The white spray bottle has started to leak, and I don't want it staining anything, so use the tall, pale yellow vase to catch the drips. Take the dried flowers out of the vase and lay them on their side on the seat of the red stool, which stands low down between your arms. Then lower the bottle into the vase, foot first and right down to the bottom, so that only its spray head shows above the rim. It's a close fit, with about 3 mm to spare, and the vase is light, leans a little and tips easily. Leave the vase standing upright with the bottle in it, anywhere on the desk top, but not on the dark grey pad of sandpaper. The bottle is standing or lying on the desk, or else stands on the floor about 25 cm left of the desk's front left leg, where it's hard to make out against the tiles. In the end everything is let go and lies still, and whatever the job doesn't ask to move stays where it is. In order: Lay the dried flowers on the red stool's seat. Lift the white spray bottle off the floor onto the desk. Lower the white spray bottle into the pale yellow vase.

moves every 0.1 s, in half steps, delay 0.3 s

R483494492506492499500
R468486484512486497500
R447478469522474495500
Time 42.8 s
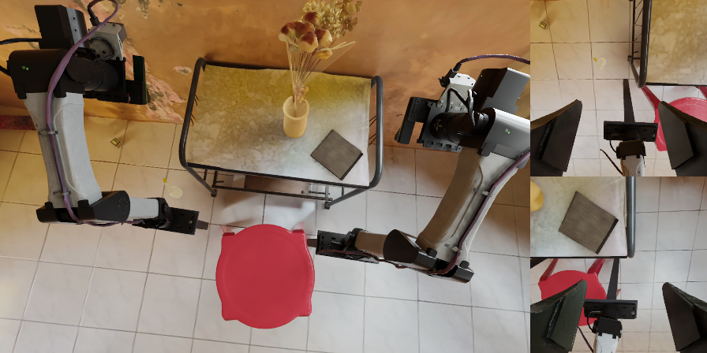C577 R596654307507588547599500485087 L420652333505587550599501489087

R426462459533464492500
R420460453540458491500
R421462457542456492500
R427472465541456493500
R430480472541456493500
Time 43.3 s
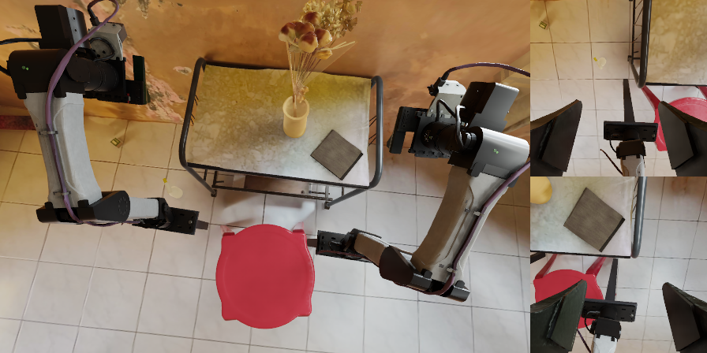C577 R589653302504584554600498495087 L420652333505587550599501489087

R434484475543456494500
R437482476543456494500
R440480479546458495500
R440480483548456494500
R441486487549458496500
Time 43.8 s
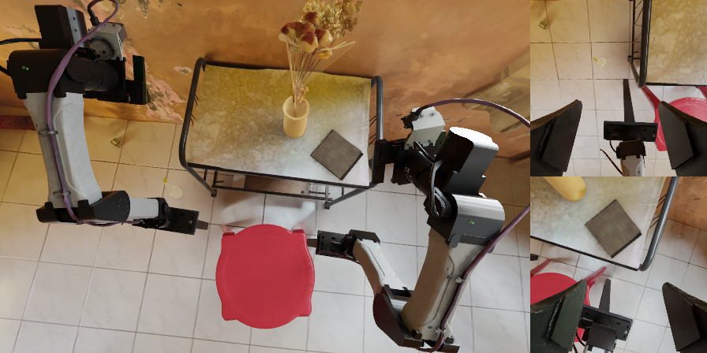C577 R576651293492570571598492519087 L420652333505587550599501489087

R443484491549458496500
R443480495552460499500
R444478501552460499500
R443476506555460500500
R442470508558462502500
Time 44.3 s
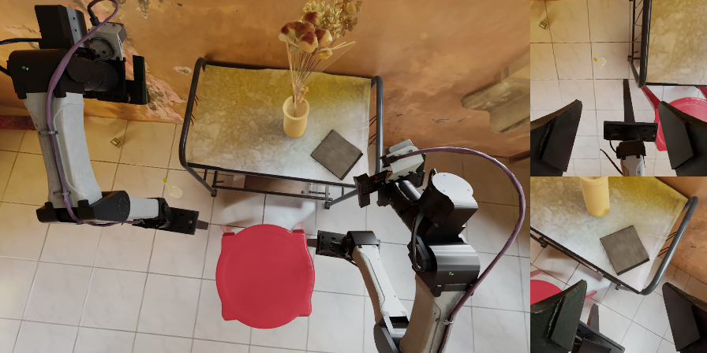C577 R566652286474550583590482539087 L420652333505587550599501489087

R439466516560464506500
R437462522561464508500
R432454535561468514500
R430446545564472520500
R429442556559478524500
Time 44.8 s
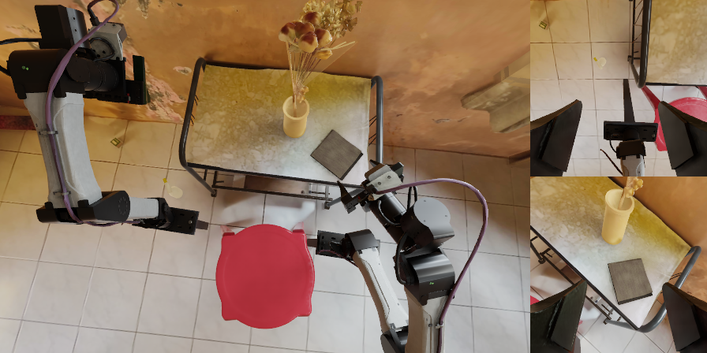C577 R555655287455529584580471553087 L420652333505587550599501489087

R437434566553486531500
R444430571549494535500
R453442580536500536500
R461452583528506538500
R471452586524512539500
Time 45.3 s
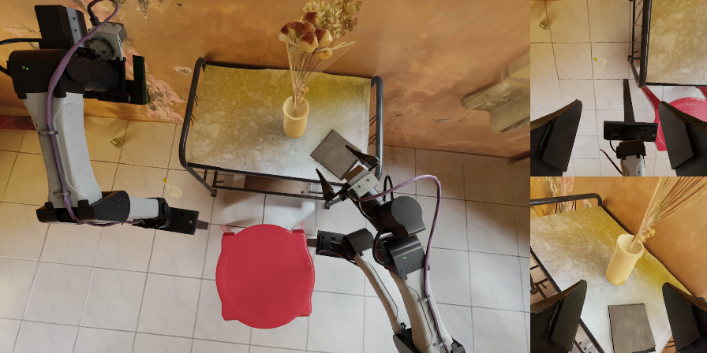C577 R542656297440505580574464557087 L420652333505587550599501489087

R482448558522510534500
R491456557519512533500
R494466560516514535500
R495480572512516536500
R498486558507514530500
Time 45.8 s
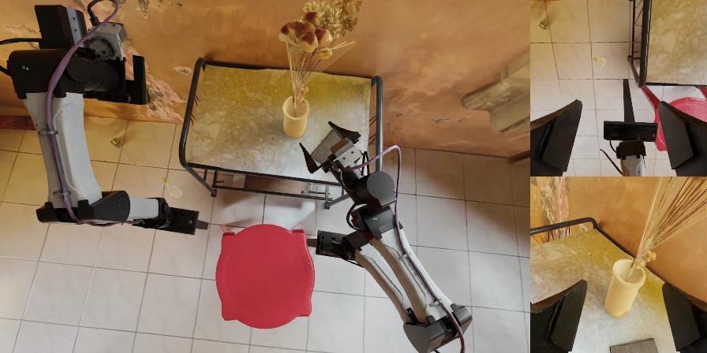C577 R534659313442493581579472554087 L420652333505587550599501489087

R504492553506516528500
R510482546510516528500
R511486550510516528500
R509496544507514525500
R511486534508514523500
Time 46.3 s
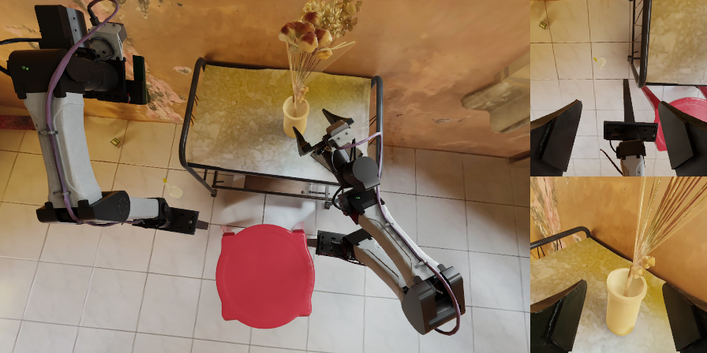C577 R532663326449488585586484549087 L420652333505587550599501489087

R514480527509512520500
R517480523508512518500
R516482521507510516500
R516484521507510515500
R515486519508510512500
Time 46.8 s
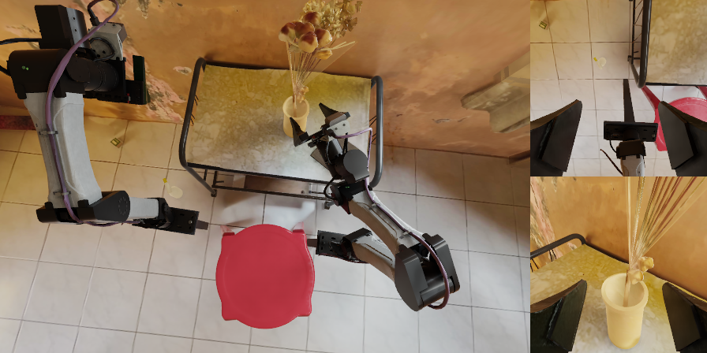C577 R531668333455486588589493545087 L420652333505587550599501489087

R514486520508510512500
R514486520507510510500
R514482516507508510500
R514476511507508510500
R513472509509506509500
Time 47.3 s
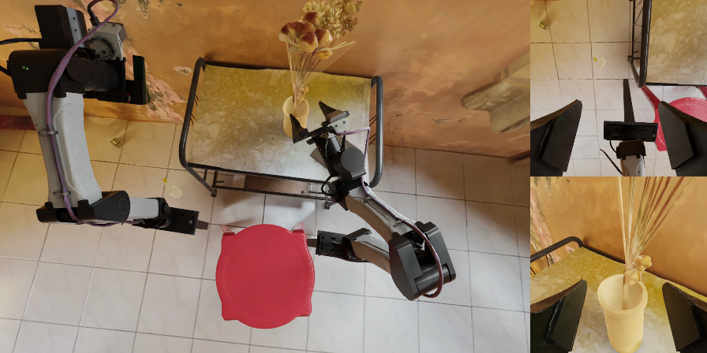C577 R531670336458485589591497542087 L420652333505587550599501489087

R513472509508506507500
R512474508508506507500
R510476508507506506500
R508478507507504506500
R505482506506504504500
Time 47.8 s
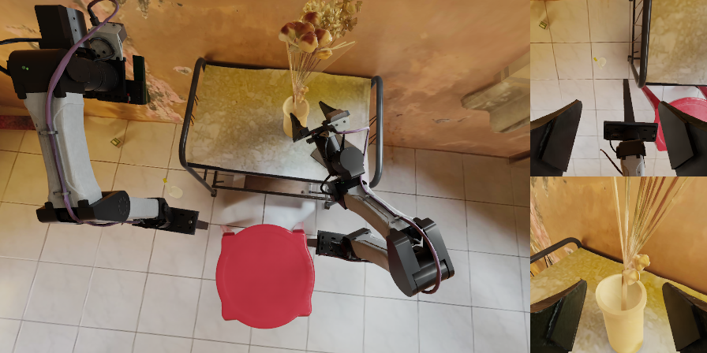C577 R532671337459484590591498541087 L420652333505587550599501489087

R502486505
R501488502
R498492501
hold
hold
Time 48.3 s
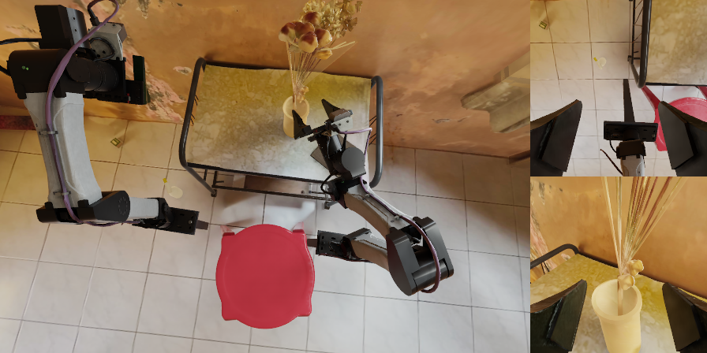C577 R533669338462481590592499539087 L420652333505587550599501489087

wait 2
R491502519497498503500
R484504538496496506500
R477506556494496511500
R477510561492496512500
R484506542496496511500
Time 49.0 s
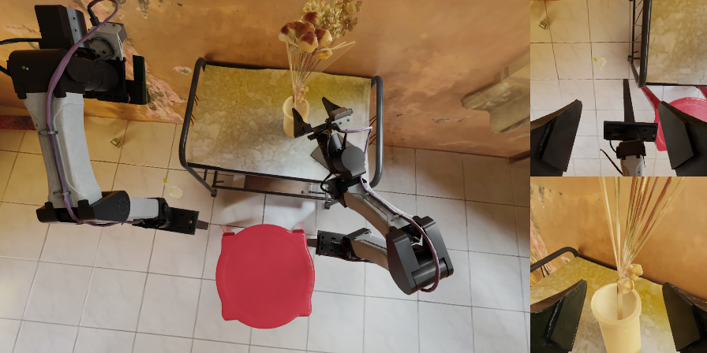C577 R533667339463480590592500538087 L420652333505587550599501489087

R485502535496494511500
R486502533498494510500
R485502535497494508500
R485506529497494508500
R486508522496494506500
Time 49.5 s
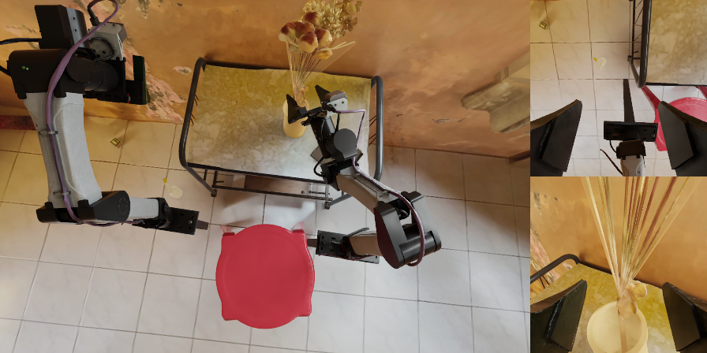C577 R529668350464480591592508538087 L420652333505587550599501489087

R489508518495494504500
R490508516497494503500
R490510516497494503500
R490516516495494502500
R490514516495494502500
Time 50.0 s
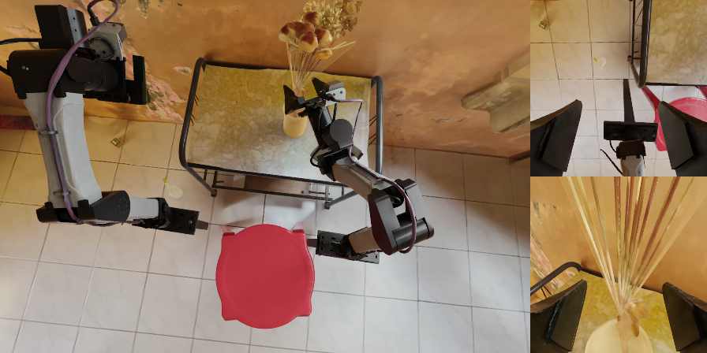C577 R527668356464479591591512539087 L420652333505587550599501489087

R492510510496494502500
R494512505496494500500
R494518501495494498500
R494518501497494497500
R496518500497494497500
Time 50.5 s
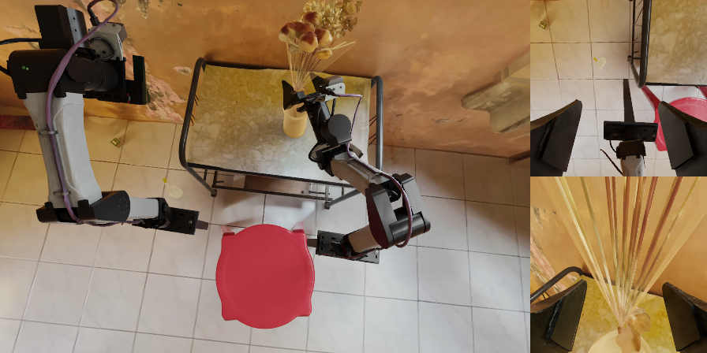C577 R526667358465478591591515539087 L420652333505587550599501489087

R496518500497494497500
R495512498497496497500
R495508498
R495508498
R497506499
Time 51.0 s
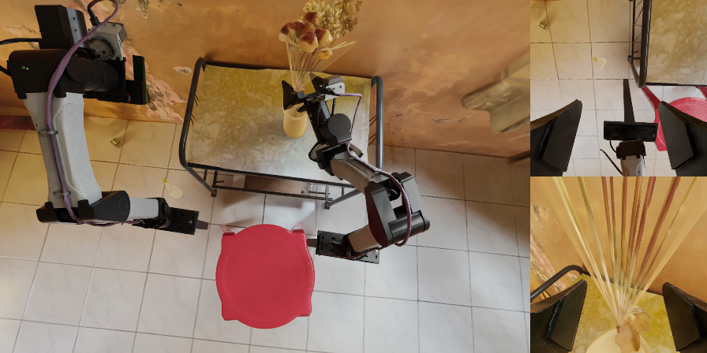C577 R526668359464479591591515540087 L420652333505587550599501489087

R497506499
R499506498
R500506500
R500506500
R500506500
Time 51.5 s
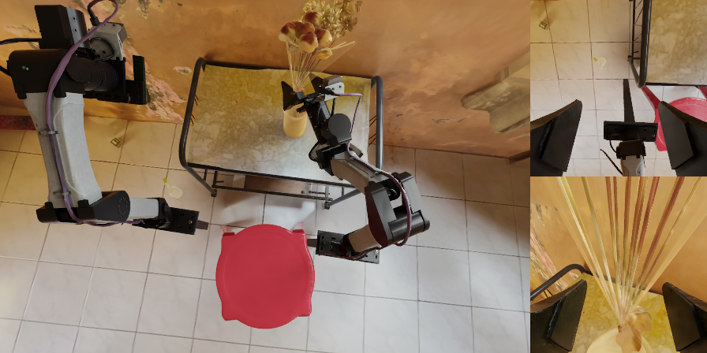C577 R526668359463479590590515541087 L420652333505587550599501489087

R500506500
R500504500
hold
hold
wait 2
R500500500500500500460
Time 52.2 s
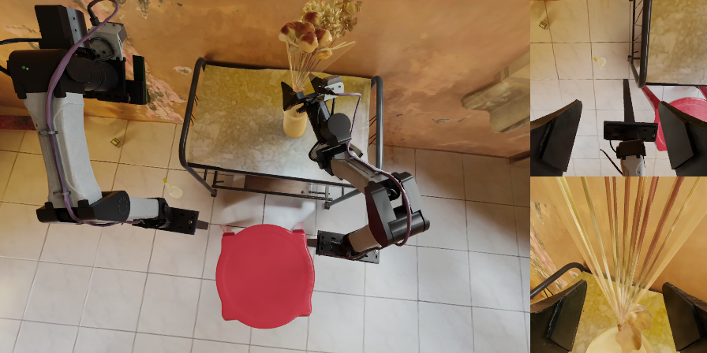C577 R526669359462480591590515541087 L420652333505587550599501489087

R500500500500500500460
R500500500500500500460
R500500500500500500460
R500500500500500500460
R500500500500500500469
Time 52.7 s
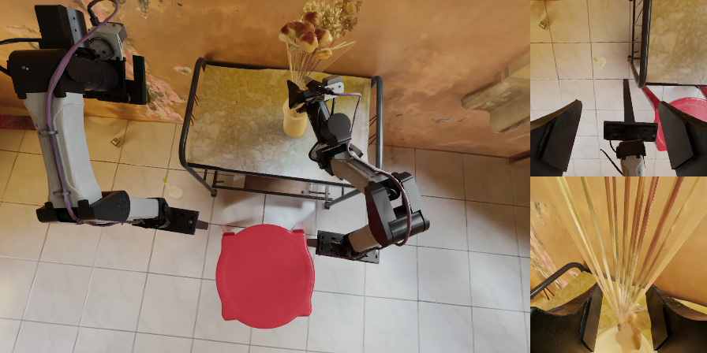C577 R526669359462481591590515541045 L420652333505587550599501489087

R500500500500500500471
R500502500500500500471
R500500500500500500471
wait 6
R496482502
R493462503
R487426506
R485390505
R483358501505500502490
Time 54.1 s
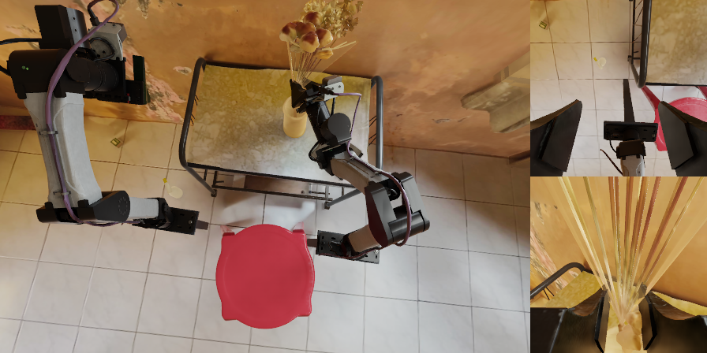C577 R526669359462481591590515541030 L420652333505587550599501489087

R482340495508500503490
R484344494508502503490
R485358496
R485368496
R489368494
